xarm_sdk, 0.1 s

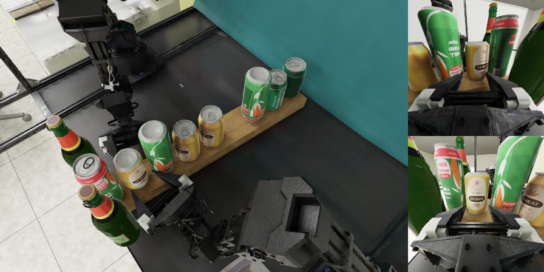R -201 11 70, -17 98 8, 99 17 1, 62. L -190 80 78, -32 -94 8, -95 32 -1, 62. Camera -245 -313 699, 32 45 -83, 79 -62 -3
right.set_servo_cartesian([-200.9, 11.0, 70.0, 5.0, -85.7, -85.2])
right.set_gripper_position(829)
left.set_servo_cartesian([-190.1, 80.2, 77.8, -7.2, -85.4, 78.6])
left.set_gripper_position(826)

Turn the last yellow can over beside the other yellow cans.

right.set_servo_cartesian([-188.2, 16.3, 73.8, -1.0, -84.9, -83.7])
right.set_gripper_position(850)
left.set_servo_cartesian([-182.9, 74.3, 75.0, -7.0, -85.3, 82.7])
left.set_gripper_position(850)
